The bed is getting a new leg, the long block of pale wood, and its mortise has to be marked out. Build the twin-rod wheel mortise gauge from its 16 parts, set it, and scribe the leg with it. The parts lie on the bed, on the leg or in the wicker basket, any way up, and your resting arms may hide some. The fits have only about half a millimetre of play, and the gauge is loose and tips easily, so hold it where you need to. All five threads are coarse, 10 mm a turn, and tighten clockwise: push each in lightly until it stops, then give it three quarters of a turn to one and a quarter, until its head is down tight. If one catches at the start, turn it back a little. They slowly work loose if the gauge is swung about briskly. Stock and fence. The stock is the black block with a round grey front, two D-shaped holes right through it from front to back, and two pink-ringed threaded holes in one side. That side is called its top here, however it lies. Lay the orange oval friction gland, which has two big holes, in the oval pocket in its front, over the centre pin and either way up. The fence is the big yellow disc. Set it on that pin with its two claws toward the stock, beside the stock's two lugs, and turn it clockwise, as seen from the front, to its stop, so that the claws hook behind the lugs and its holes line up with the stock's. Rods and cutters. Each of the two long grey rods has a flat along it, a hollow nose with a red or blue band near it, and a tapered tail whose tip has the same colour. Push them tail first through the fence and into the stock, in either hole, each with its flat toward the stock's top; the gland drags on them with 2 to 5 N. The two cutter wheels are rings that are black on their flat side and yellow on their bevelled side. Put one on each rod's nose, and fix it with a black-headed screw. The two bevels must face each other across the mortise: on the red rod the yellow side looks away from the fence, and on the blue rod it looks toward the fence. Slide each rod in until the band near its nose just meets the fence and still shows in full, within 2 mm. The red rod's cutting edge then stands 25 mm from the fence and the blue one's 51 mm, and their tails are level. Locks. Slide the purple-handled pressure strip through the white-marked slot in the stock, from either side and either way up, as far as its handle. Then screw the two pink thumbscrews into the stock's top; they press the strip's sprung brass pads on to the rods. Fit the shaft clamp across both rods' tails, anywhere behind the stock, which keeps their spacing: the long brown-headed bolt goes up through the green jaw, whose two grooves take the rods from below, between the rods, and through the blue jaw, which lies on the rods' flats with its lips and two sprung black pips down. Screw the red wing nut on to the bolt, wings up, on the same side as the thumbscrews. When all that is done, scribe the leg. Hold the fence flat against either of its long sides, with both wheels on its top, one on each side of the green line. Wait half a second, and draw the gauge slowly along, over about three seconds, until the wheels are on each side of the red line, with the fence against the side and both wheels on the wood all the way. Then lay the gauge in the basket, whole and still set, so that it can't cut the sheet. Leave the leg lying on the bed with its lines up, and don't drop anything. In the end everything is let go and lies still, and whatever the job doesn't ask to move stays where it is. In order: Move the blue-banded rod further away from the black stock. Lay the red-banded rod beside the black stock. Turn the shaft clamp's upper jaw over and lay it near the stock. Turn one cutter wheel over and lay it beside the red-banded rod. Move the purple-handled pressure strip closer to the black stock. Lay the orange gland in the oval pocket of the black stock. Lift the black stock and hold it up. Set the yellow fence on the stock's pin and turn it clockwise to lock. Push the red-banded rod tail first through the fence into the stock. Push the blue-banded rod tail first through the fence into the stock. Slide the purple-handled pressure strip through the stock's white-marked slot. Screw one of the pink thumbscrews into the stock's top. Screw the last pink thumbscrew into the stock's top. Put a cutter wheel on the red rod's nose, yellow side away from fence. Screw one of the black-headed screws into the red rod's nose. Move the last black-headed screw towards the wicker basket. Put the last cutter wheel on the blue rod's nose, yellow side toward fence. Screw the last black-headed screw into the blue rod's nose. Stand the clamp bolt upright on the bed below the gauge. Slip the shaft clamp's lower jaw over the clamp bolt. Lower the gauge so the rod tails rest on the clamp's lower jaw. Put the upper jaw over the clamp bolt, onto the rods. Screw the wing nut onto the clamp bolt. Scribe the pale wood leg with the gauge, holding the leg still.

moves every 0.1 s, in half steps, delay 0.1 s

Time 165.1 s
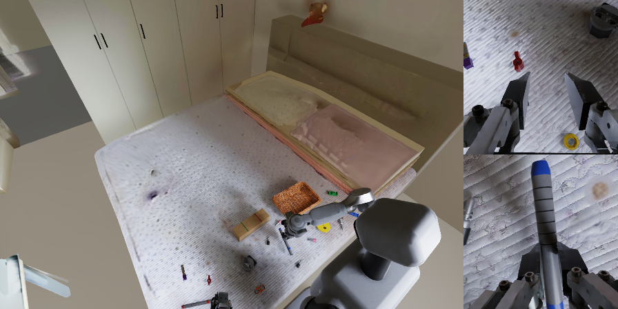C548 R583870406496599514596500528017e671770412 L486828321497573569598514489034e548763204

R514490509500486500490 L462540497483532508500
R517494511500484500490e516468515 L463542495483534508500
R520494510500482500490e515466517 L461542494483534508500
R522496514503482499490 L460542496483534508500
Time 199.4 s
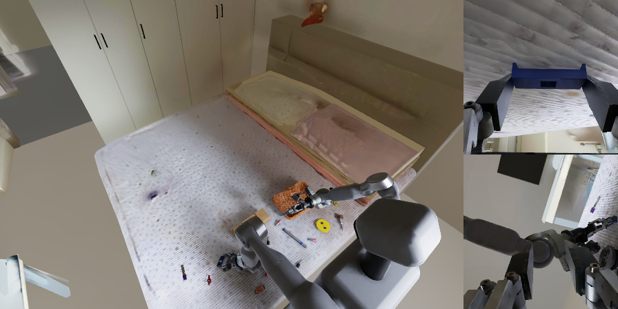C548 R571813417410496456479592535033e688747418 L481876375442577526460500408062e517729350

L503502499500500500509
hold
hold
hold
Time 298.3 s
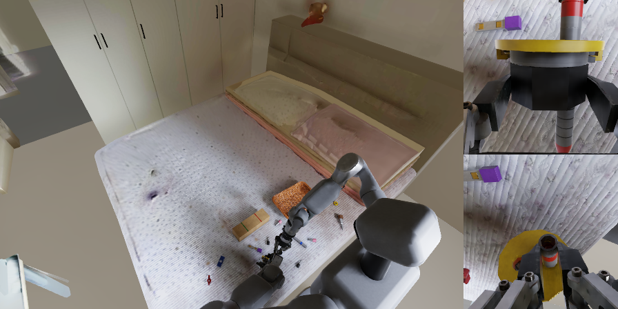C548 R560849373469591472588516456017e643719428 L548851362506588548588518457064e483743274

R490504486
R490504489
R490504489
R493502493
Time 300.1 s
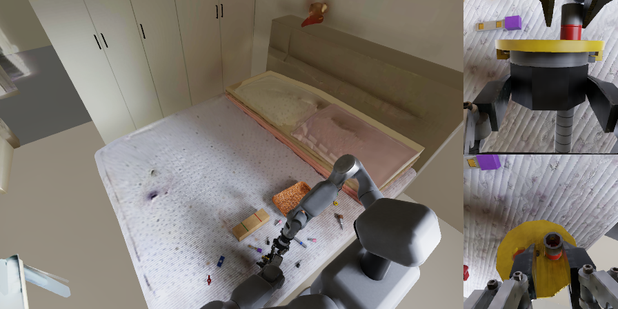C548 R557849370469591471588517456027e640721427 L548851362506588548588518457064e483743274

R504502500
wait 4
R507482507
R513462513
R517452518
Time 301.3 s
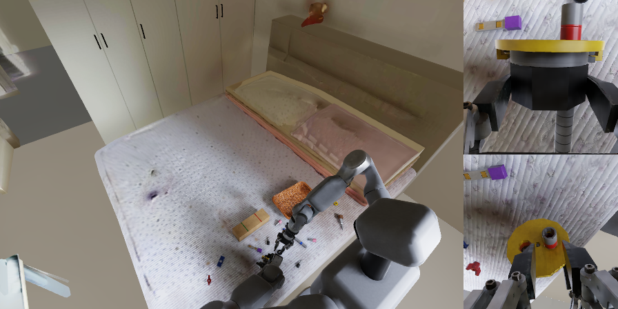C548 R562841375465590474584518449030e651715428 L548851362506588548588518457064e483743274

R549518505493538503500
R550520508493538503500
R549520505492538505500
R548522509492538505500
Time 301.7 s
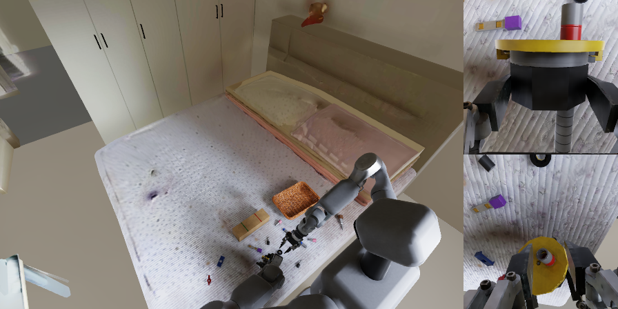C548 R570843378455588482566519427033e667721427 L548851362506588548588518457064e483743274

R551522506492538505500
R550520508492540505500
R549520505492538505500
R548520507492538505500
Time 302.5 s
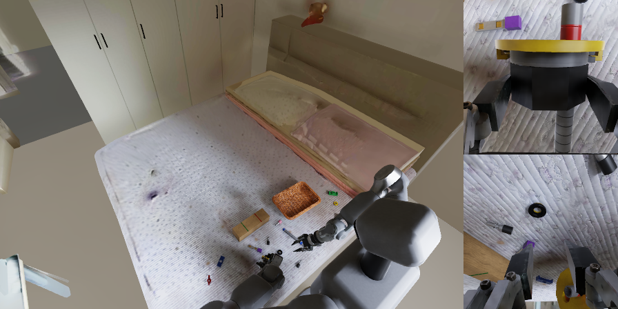C548 R588851385444582505515516402033e693733418 L548851362506588548588518457064e483743274

R547520508492538505500
R547522508495538504500
R546520510495538504500
R546522506492538505500
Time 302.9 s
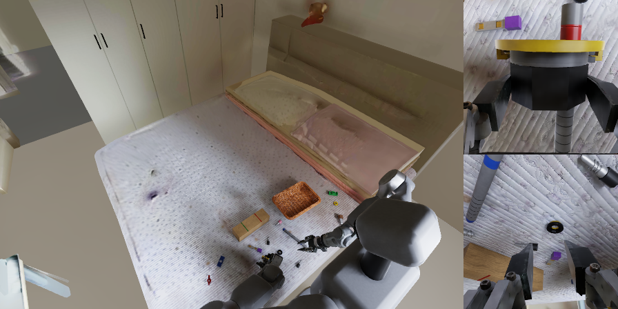C548 R597855388443580518486512402033e699737415 L548851362506588548588518457064e483743274

R548520509492538505500
R549522512493538503500
R548522514495538504500
R546522513495538504500e512528484
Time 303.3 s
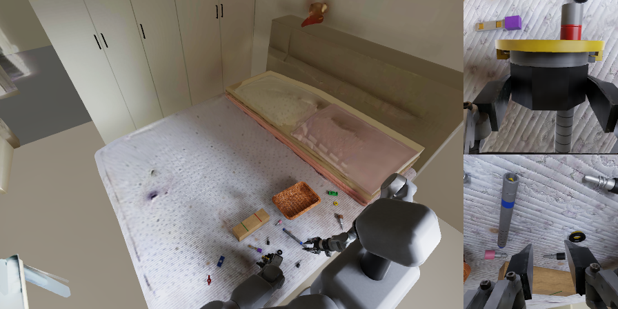C548 R606858391447579530458507409033e702741412 L548851362506588548588518457064e483743274

R546524510495536504500e512526484
R527516505496522502500
R524516503496520502500
R520512510497526505500
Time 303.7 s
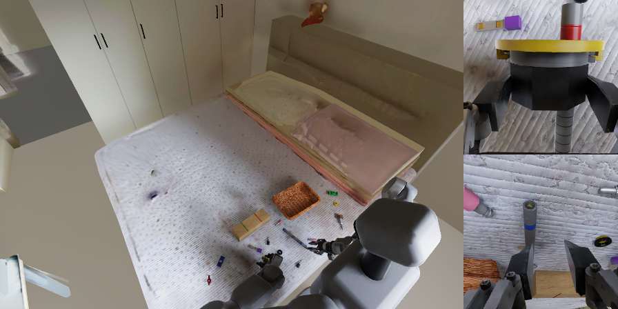C548 R613861393452579539440503420033e703745410 L548851362506588548588518457064e483743274

R523516508496524502500
R511510505499512502500
R501510506
R497512508
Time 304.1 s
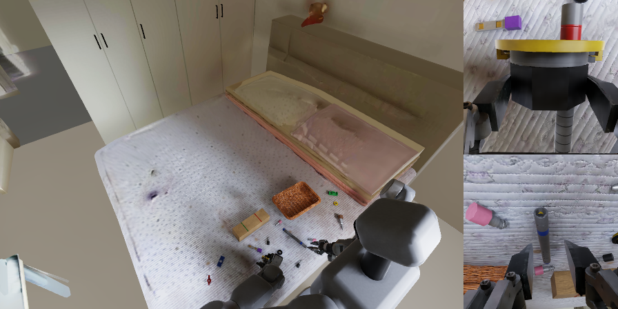C548 R616863395456578543430500428033e702748410 L548851362506588548588518457064e483743274

R497514508
R497514508
R497514508
R497510508
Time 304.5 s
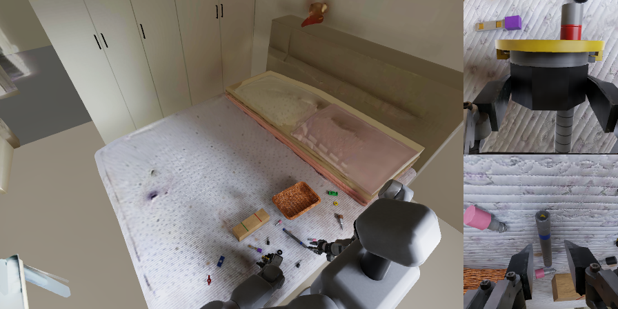C548 R615866396456578544430500428033e701749410 L548851362506588548588518457064e483743274

R500506504
hold
hold
hold
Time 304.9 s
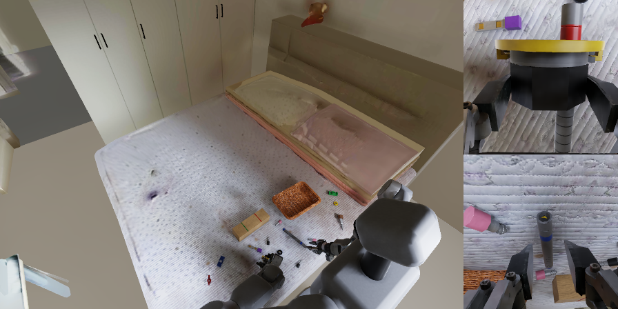C548 R615867397456578544430500428033e700749410 L548851362506588548588518457064e483743274

R492516509
R485528516
R489520514
R491518511503502502500
R491520511
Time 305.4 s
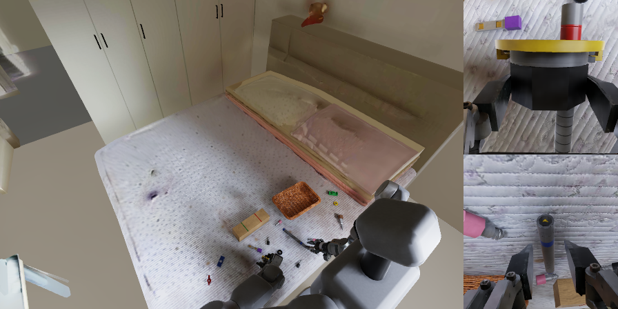C548 R613871399456578544430500429033e698752411 L548851362506588548588518457064e483743274

R491522511
R492516509e503514492
R493512507e506512490
R496512507
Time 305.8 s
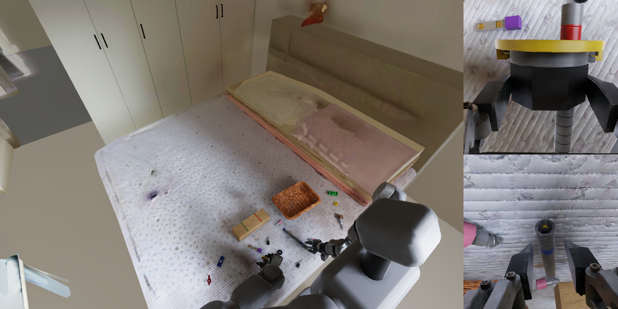C548 R611874401455577545429500429033e696755411 L548851362506588548588518457064e483743274

R497512508
R494512506
R494510506
R497506505500500500466
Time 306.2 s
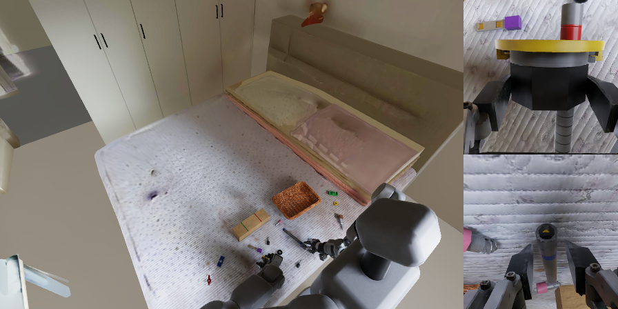C548 R610877402455577545429500429033e696756410 L548851362506588548588518457064e483743274

R499502502500500500466
R500500500500500500477
R500500500500500500483
R500500500500500500483
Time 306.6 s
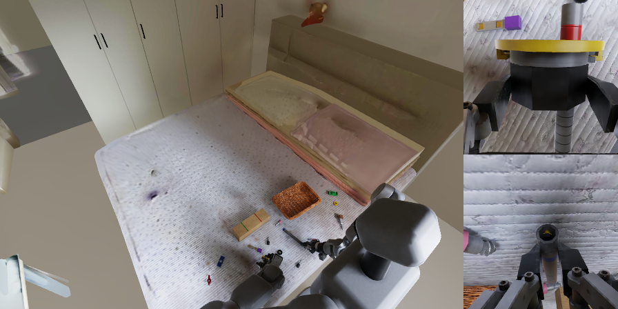C548 R609877402455577545429500429017e696756410 L548851362506588548588518457064e483743274

R500500500500500500483
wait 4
R500482500 L507498507503516499490
R500462500 L514498516507530500490
R497450501 L502500511508534503490
R494448501 L499502502504536505490
R489454495503486495490 L488504490500536507490e491452514
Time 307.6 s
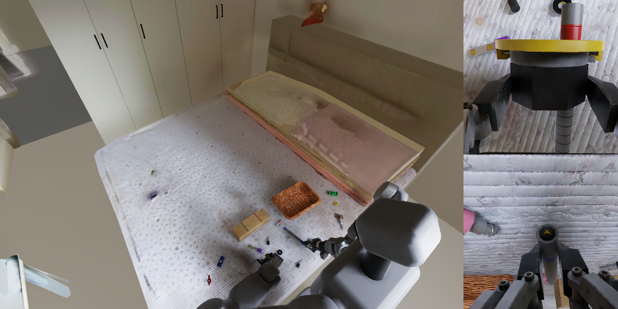C548 R610871402456578545429500429018e698753410 L551851364517586549577520439064e482738275

R481460493503472488490 L477504483500536507490e494450510
R478464491504468486490 L468506472496534510490
R475464491506468487490 L460506463494532510490
R475466487505466489490e512476500 L471502479496518507490
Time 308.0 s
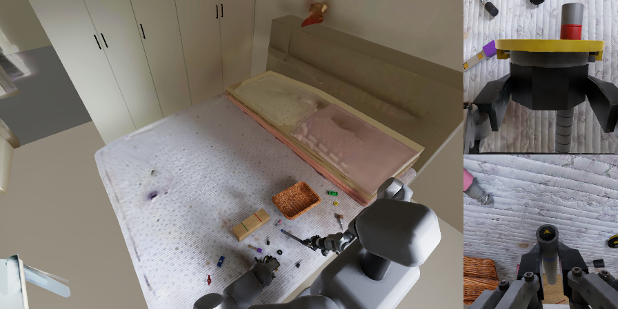C548 R607864399455581538445508417018e700747411 L548852359525587542556522420064e481730277

R473464490504466490490e513476499 L483502497
R474466493504468490490 L496500500
R471464493505468492490
R473464490505466492490
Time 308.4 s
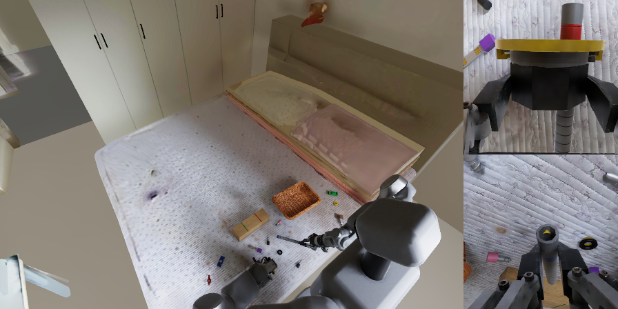C548 R602858395454585527469514406018e701742412 L546852357526588539552522417064e480727276

R476466489505466492490
R475466491504466493490
R475466491504466493490
R477466492506466494490
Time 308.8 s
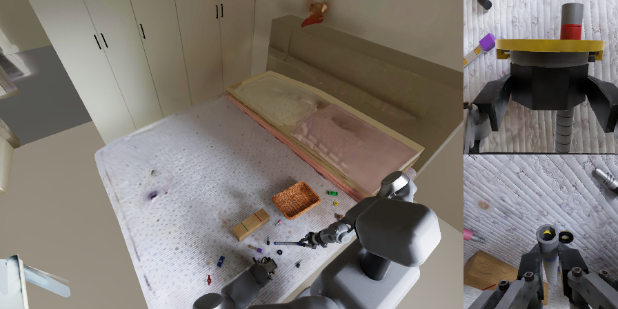C548 R597853392454587517495517402018e701737413 L546852357525588539552522417064e480727276

R473466490505464496490
R474468488505464496490
R474466493507466497490
R474468488504464498490
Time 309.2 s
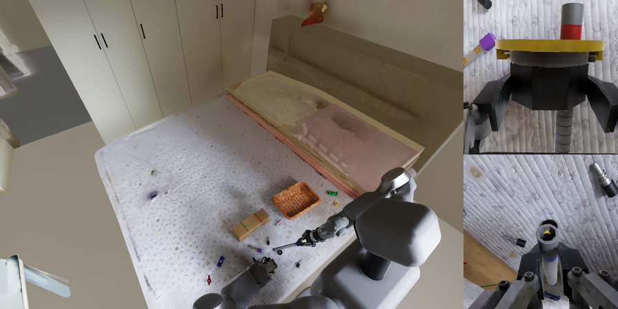C548 R593847389455589508522520404018e699733415 L545852357525588539552522417064e480727276

R474468488503464499490
R475472494504466500490 Le499492509
R477478495506470499490 Le499492509
R481484497504480500490
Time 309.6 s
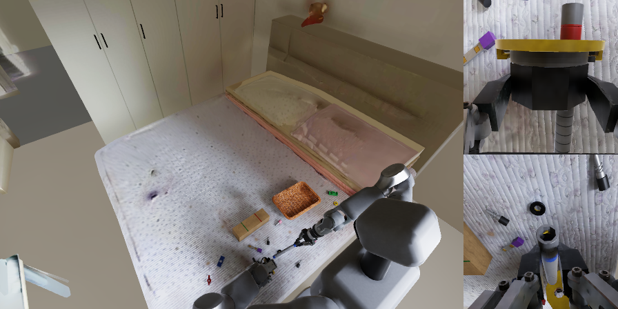C548 R589841385455589497546521414018e696729417 L545852357525588539552522417064e480727276

R482492498503490502490
R486500496e472486515
R487502494e468486517
R489500498
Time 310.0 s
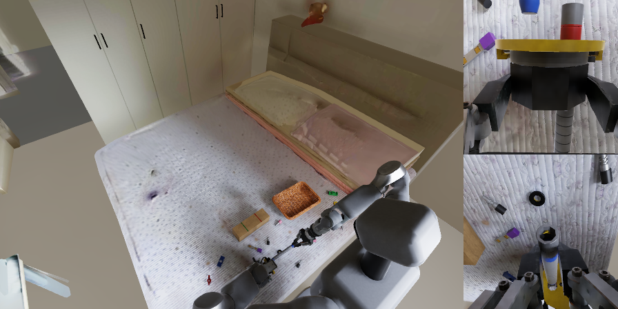C548 R585840384455589495551522417018e692727420 L545852357525588539552522417064e480726277

R489500498
R489500498
R489502498
R494502498e480490509
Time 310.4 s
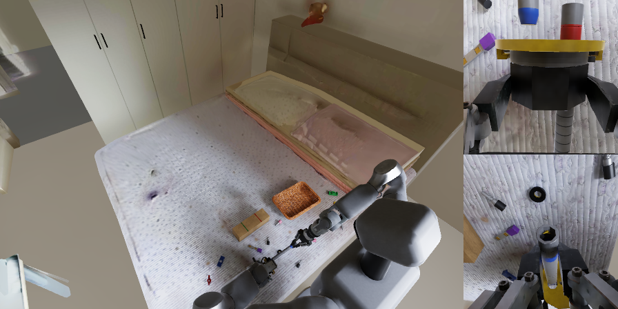C548 R583840383455589496552522417018e688726421 L545852357525588539552522417064e480726277

Re484488506
hold
hold
hold
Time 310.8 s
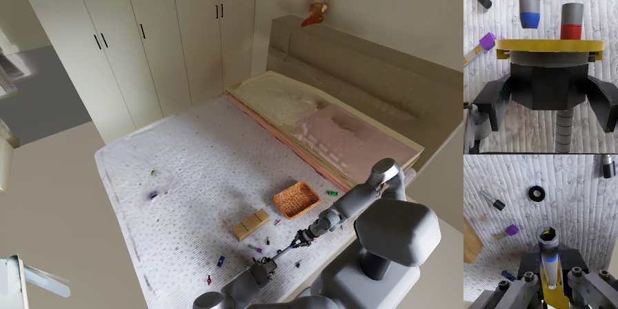C548 R583841383455589496552522417018e686725422 L545852357525588539552522417064e480726277

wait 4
R496498495498502499490
R494498491
R495498492
R500500493e479486508
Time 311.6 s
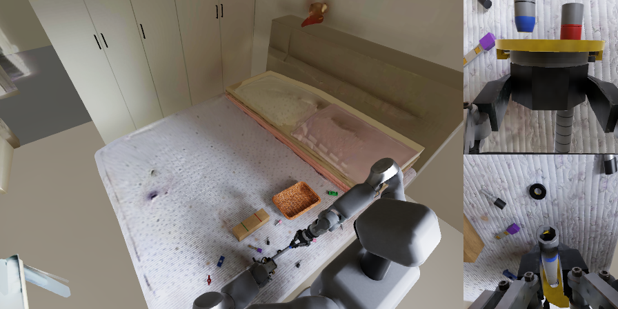C548 R582840382455589496551522417018e684725423 L545852357525588539552522417064e480726277

R499500494e475482510
R495500497
R493502493
R492504495
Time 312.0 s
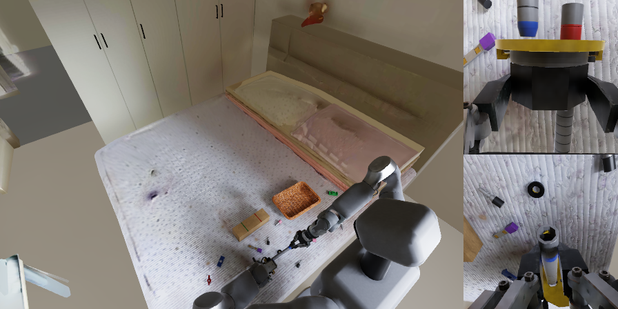C548 R581840381455589496551522417018e681723424 L545852357525588539552522417064e480726277

R493504493e470490510
R490504494e463486510
R490504494
R492504497
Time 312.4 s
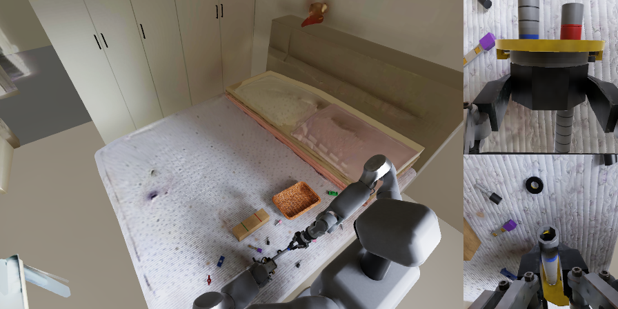C548 R579841380455589495551521417018e676722426 L545852357525588539552522417064e480726277

R492504495
R490504494e467490507
R492504495e465484506
R493502496
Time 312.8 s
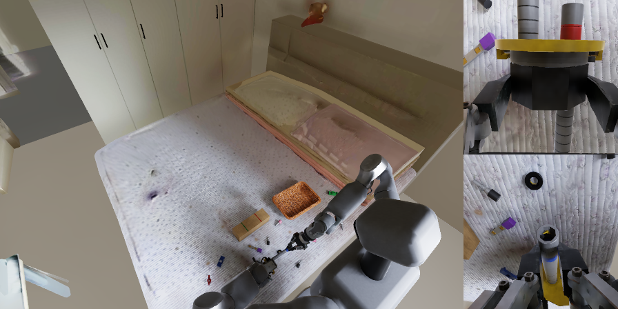C548 R577842379455589495551521416018e671721427 L545852357525588539552522417064e480726277

R490504494
R492504495
R492504495e469490504
R490504494e464488505
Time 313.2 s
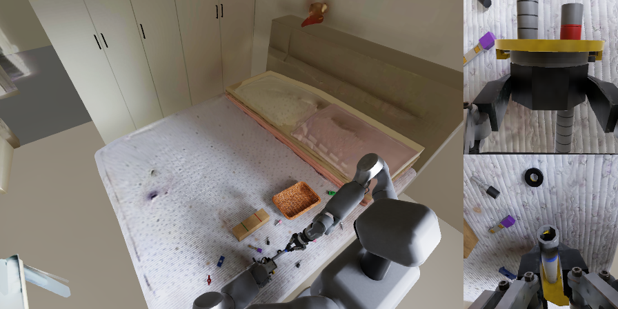C548 R575842378455589495551521416018e667720427 L545852357525588539552522417064e480726277

R490502496
R490502496
R490504494
R492502495e473492502
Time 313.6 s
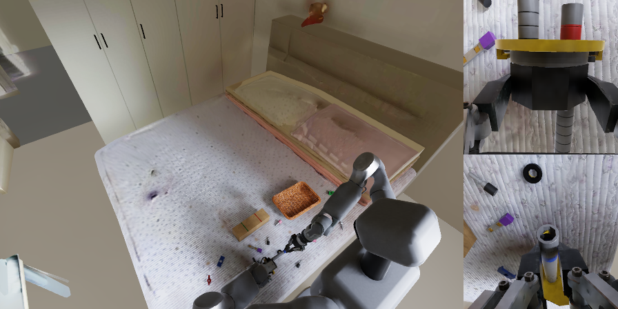C548 R574843377455589495551521417018e662719428 L545852357525588539552522417064e480726277

R495502497e478490501
hold
hold
hold
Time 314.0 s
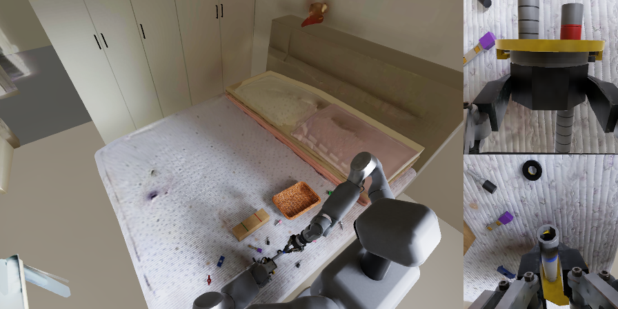C548 R573843377455589495551521417018e659719428 L545852357525588539552522417064e480726277

hold
R484504492
R467510484
R457512478
R457510475e437512498
R457510475e434508496
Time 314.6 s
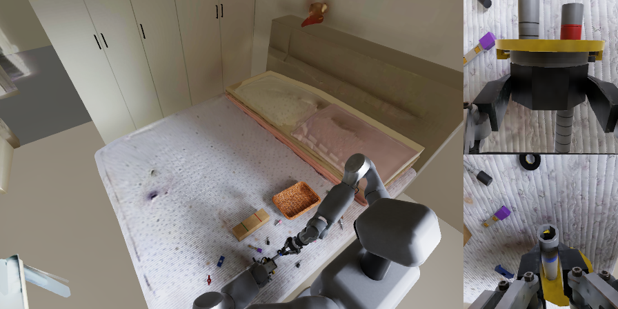C548 R567845374456590496551521416018e652721428 L545852357525588539552522417064e480726277

R456510477
R460510477
R465508480
R472506485e459502493
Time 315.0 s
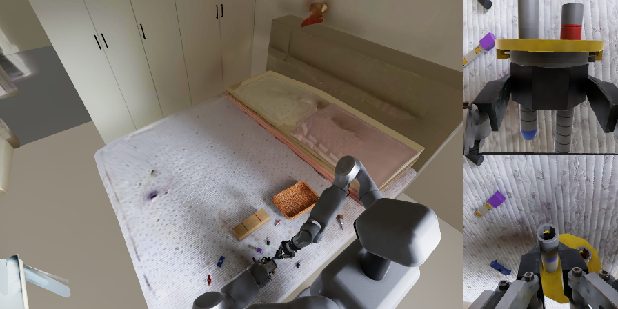C548 R560848370455589496551521417018e641723427 L545852357525588539552522417064e480726277

R483504489e467492493
R488502493
R488502493
R485502490
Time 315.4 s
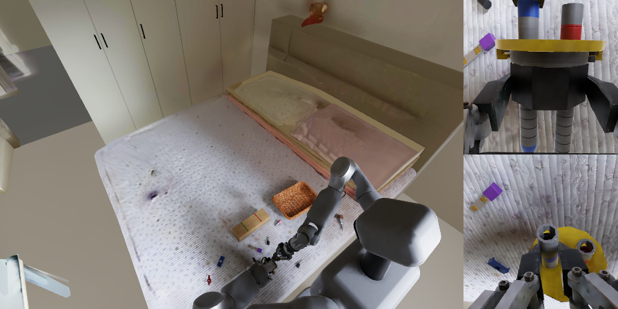C548 R556849368455589496551521417018e635724426 L546852357525588539552522417064e480726277

R485504490
R485504490e474496493
R485502490e471492493
R492500495
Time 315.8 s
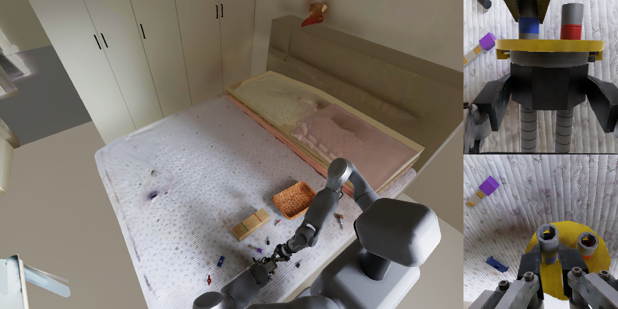C548 R554849366455589496551521416018e632724426 L545852357525588539552522417064e480726277

R497500498
hold
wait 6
R498498499500500500514
R498498499500500500512
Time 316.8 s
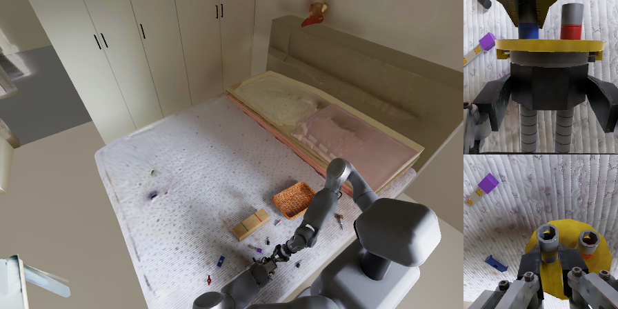C548 R553850366455589496551521417018e630723425 L545852357525588539552522417064e480726277

R498500499500500500510
hold
hold
hold
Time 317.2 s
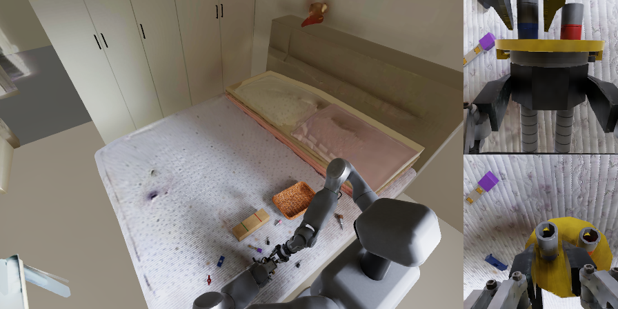C548 R553849366455589495551522417028e630723425 L545852357525588539552522417064e480726277

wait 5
R512482500
R521462501
R522454507
R518456509
R510482514492512505507e532484506 L483494501492488497490
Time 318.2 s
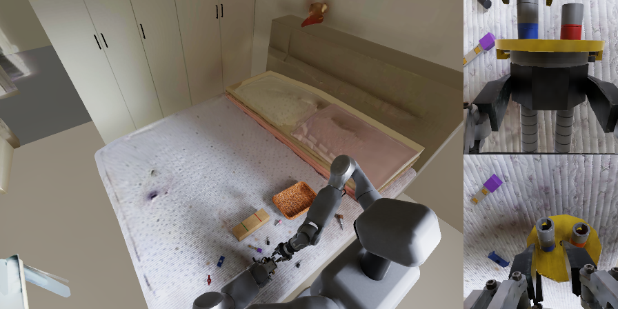C548 R556843367455589496551521417028e634719426 L545852357525588539552522417064e480726277

R502506520486524508507e540514508 L464486501483476494490
R501524529484530506505 L452478508483470494490
R499530528484532506500 L450478508484468495490
R496532526486532508500 L455480504485470493490
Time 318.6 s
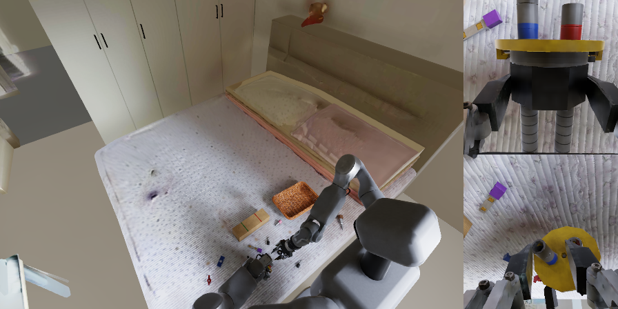C548 R556844371450586495535515408035e641722427 L539849356523592533566510426064e480724275

R494532525487532509500 L454480506485470493490
R496534526489534507500 L452480505488468493490
R497534524490534505500 L454480506488466493490e501478491
R495532523490534505500 L453482503488466493490e502474494
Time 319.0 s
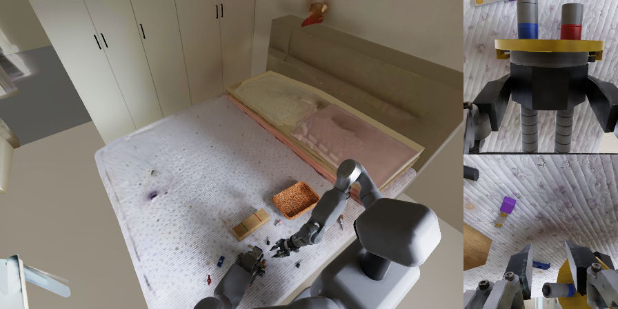C548 R555850376445583501512509401035e647731428 L531846357522593528582498443064e481723271

R495530523492534505500 L450482504490468494490
R494530525492534505500 L451484500491466492490
R494530520492534505500e512558489 L453482503494466491490
R493530522495534504500e507560485 L454480506495466490490e503476488
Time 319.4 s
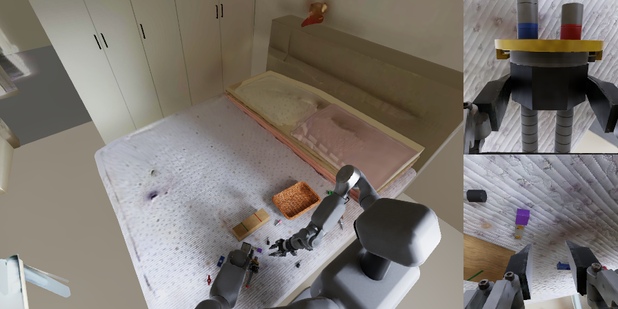C548 R553856382443581510486503401035e649741426 L522842357522594526593488465064e481719268

R495530518496534502500 L455480504495466490490e504472490
R496518510497520501500 L464490501498482496490
R492516505497516501500 L472492499498484496490
R491516514499520502500 L476492497498478492490e503480495
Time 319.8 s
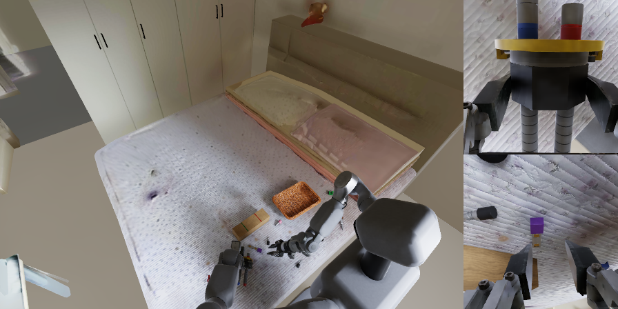C548 R553861386445581520467501406035e649750424 L515839358522594527597482484064e482716266

R493518507499518502500 L471490501500478493490e503474499
R496512502499510502500 L478494498497488498490
R494510501 L491498499
R492510505
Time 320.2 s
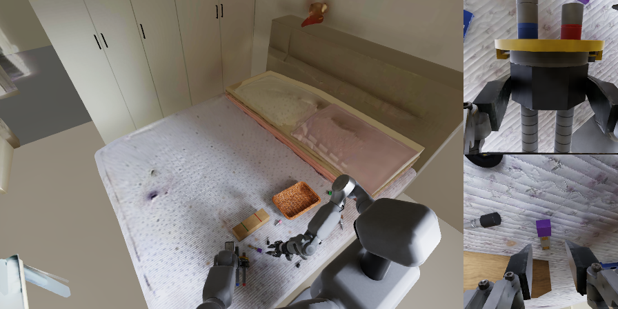C548 R552864387447581525458500409035e647754422 L511838357523593529597478495064e482713265

R491510504 Le502472520
R491510504 Le502464527
R493510503 L498500496
R493508503
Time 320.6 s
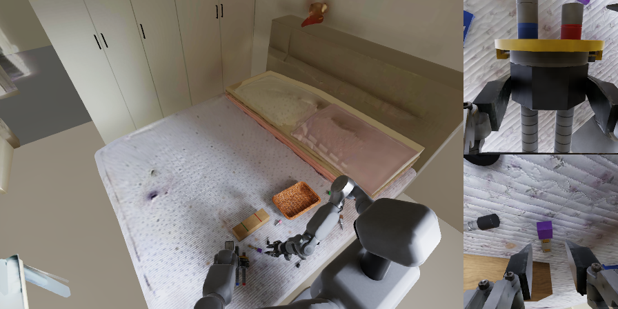C548 R550866388447581525458500409035e646755422 L511838358522593528597478495064e482709269

R493506503
R496504502 Le502470523
R498502499 Le502472523
hold
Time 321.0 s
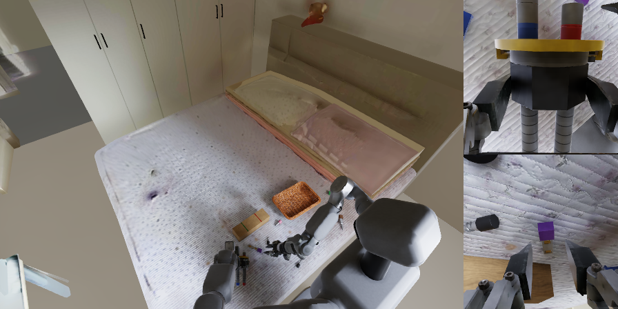C548 R549867389447581525458500409035e645756422 L511838358523593529597477495064e482708270

hold
hold
hold
hold
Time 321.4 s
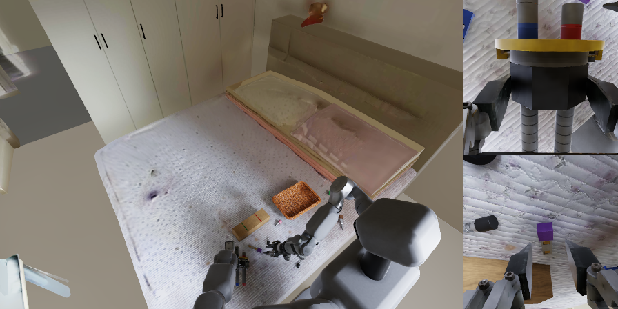C548 R549867389447581525458500409035e645756421 L511838357523593528597478495064e482707271

hold
hold
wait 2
R494514506
R487528509
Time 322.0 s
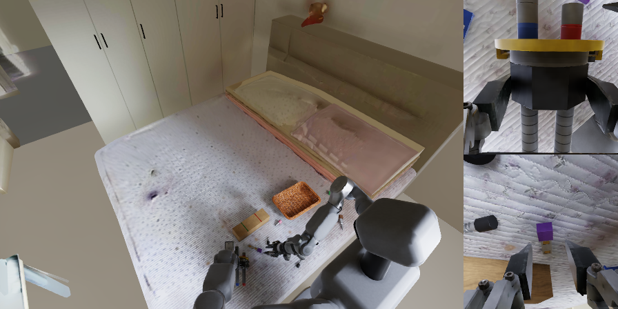C548 R549868389446581525458500409035e645756421 L511838358523593528597478495064e482706271

R490522508
R491520506
R489522507
R490522508501502498500
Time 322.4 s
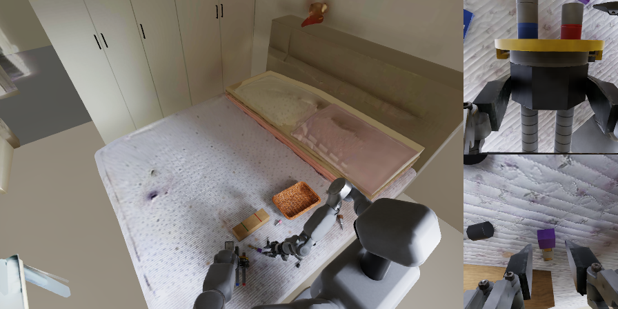C548 R547872390447581525458500409035e643758420 L511838358523593528597478495064e482706271

R494514506
R493512503
R493512503
R493514503
